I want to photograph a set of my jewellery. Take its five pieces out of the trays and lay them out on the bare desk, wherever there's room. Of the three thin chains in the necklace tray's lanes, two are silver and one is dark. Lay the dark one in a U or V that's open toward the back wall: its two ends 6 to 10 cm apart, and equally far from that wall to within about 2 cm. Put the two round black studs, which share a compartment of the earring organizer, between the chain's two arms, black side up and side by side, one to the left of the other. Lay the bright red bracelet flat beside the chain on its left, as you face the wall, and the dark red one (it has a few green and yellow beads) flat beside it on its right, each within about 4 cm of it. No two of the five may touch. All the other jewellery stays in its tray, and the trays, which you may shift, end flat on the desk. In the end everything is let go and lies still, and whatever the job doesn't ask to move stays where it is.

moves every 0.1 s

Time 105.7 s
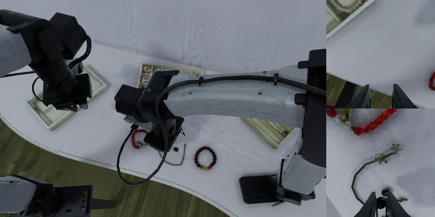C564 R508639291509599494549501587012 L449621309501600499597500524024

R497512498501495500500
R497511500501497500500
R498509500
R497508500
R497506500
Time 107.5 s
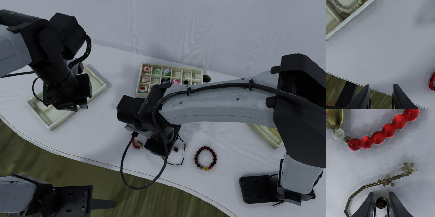C564 R507648290509599493545502589020 L449621309501600499597500524024

R499499500502500500509
R500499502
R500499503
R500499503
R500499503
R500499503
R500499503
R500499503
R500499503
R500499502
R500499502
R500499502
R500499502
R500484502
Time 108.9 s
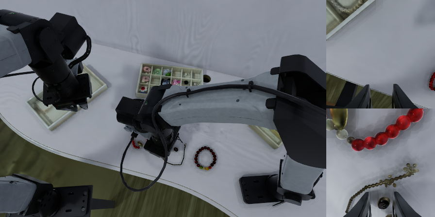C564 R507648290510599495544500590024 L449621309501600499597500524024

R501469502
R513456505
R524444509
R536447511
R544458513
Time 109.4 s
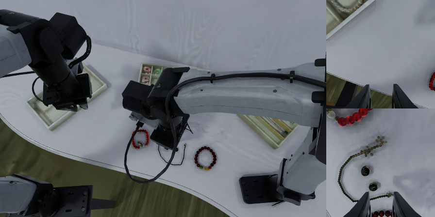C564 R513636294508600498546498589024 L449621309501600499597500524024

R547473509497498499500
R546480506496497498500
R544480507497496500500
R541478508498496501500
R541477508498496502500
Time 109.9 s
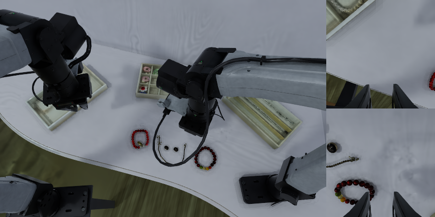C564 R530631300510599497547498588024 L449621309501600499597500524024

R541478508498496501500
R541480507497496501500
R541480506497495501500
R538480505497495501500
R534482503498495501500
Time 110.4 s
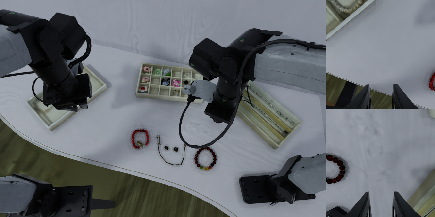C564 R544627306510599497548498588024 L449621309501600499597500524024

R528484500498495501500
R518488496497495501500
R515488496497496501500
R513489496497496502500
R514488497498497502500
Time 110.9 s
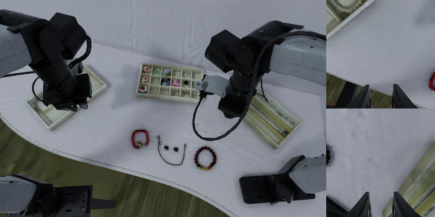C564 R552624309511599496546498589024 L449621309501600499597500524024

R512487496499498502500
R510488495499498502500
R510489495498498502500
R510489495498498502500
R510489495498498502500
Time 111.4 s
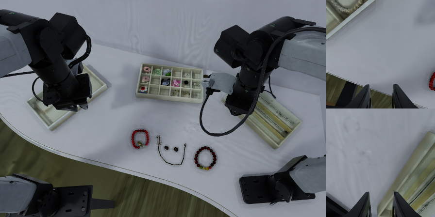C564 R557623310511599496546498589024 L449621309501600499597500524024

R506489494498498503500
R504490494498498503500
R501491493499498503500
R500491493499499503500
R500491493499499503500
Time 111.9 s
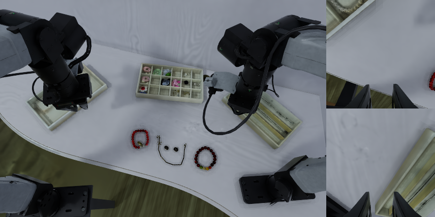C564 R558623311511599496545498589024 L449621309501600499597500524024

R500491493499499503500
R500492494
R499495495
R498498497
R498499499
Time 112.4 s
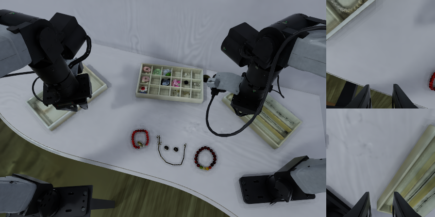C564 R559621309510599495544500590024 L449621309501600499597500524024

R498499501
R498499502
R499499502
R499499502
R499499502
R499499502
hold
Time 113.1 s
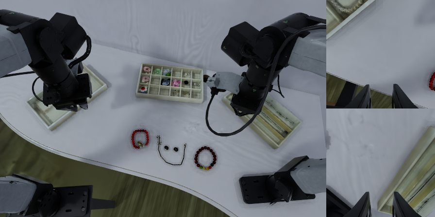C564 R558620309509599495544500590024 L449621309501600499597500524024

hold
hold
hold
hold
hold
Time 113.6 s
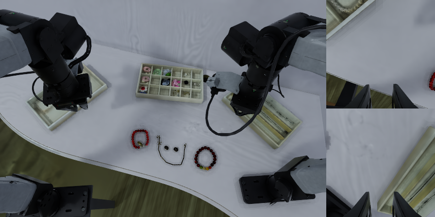C564 R558620309509599495544500590024 L449621309501600499597500524024

hold
hold
hold
hold
hold
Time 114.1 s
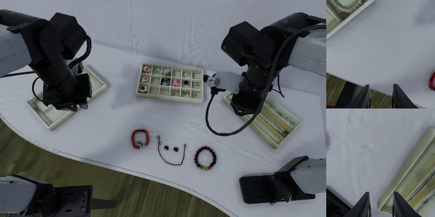C564 R558620309509599495544500590024 L449621309501600499597500524024

hold
hold
hold
hold
hold
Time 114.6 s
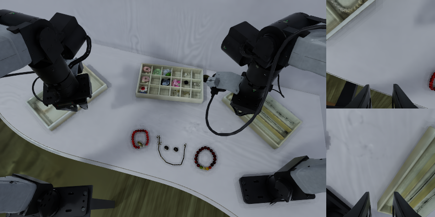C564 R558620309509599495544500590024 L449621309501600499597500524024

done
